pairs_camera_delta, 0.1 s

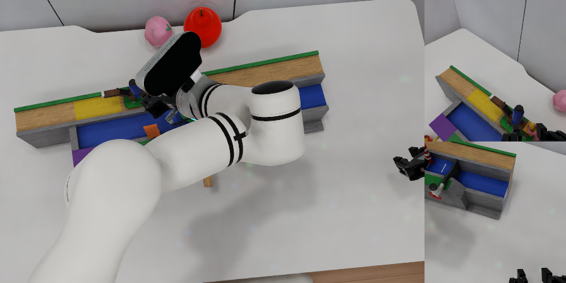R 346 28 778, -18 -6 98, 85 -50 13, 28. L -105 -88 771, -55 -18 82, 59 -78 22, 28. Camera 932, 0 -25 -97

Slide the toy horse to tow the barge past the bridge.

R: position x=+0 y=+0 z=+0 rotation rx=+0.1 ry=+0.0 rz=-0.1 grip=-1 | L: position x=-5 y=-2 z=+2 rotation rx=+1.7 ry=-1.7 rz=-1.1 grip=+1
